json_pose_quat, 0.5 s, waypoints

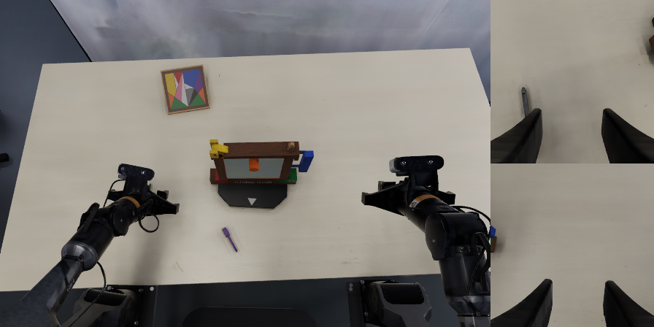R 215 -296 235, 57 -2 -82, -2 -100 1, 36. L 259 228 99, 52 -16 -84, -25 -97 2, 42. Camera 7 6 907, 37 0 -93, -3 -100 -1
{"right": {"position": [0.215, -0.296, 0.235], "rotation": [0.006, 0.954, -0.008, 0.299], "gripper": 0.036}, "left": {"position": [0.259, 0.228, 0.099], "rotation": [0.048, 0.951, -0.118, 0.282], "gripper": 0.042}}

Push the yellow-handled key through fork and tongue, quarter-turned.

{"right": {"rotation": [0.005, 0.954, -0.007, 0.299], "gripper": 0.037}, "left": {"position": [0.221, 0.274, 0.056], "rotation": [0.007, 0.947, -0.010, 0.322], "gripper": 0.041}}
